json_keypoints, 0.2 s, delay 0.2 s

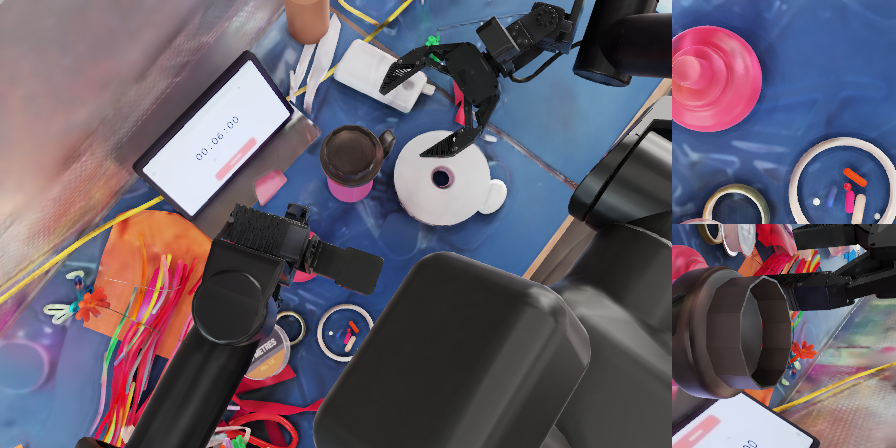R 279 -278 156, 34 88 -34, 93 -36 1, 103. L 280 -40 123, -1 0 -100, -34 94 1, 97. Camera 146 16 1214, 10 -13 -99, -78 -62 0
{"right": {"points": [238.5, -383.9, 197.1, 221.5, -256.6, 156.0, 336.4, -300.4, 156.8]}, "left": {"points": [281.0, -40.1, 242.6, 260.2, 15.4, 122.9, 300.0, -94.9, 122.2]}}

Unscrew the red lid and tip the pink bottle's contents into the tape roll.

{"right": {"points": [233.5, -389.9, 210.8, 215.6, -262.9, 169.2, 330.8, -306.0, 169.8]}, "left": {"points": [282.1, -12.7, 270.2, 262.0, 42.0, 150.2, 302.2, -67.6, 150.3]}}
